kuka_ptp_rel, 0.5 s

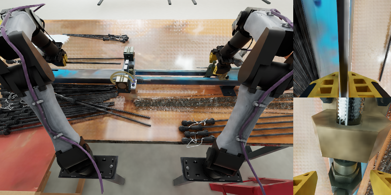R joints -16 123 116 -77 -13 71, 432 -316 133, 17 18 -97, -98 -4 -18, 63. L joints 28 127 125 -74 7 -63, 437 435 147, 28 0 -96, 96 -1 28, 7. Camera -82 1 551, 60 2 -80, 2 -100 -1

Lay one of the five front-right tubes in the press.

R: GRIP(64.1)
L: PTP_REL {A1 -1.09, A2 -1.99, A3 -5.79, A4 3.82, A5 -0.22, A6 -0.75}
L: GRIP(0.0)
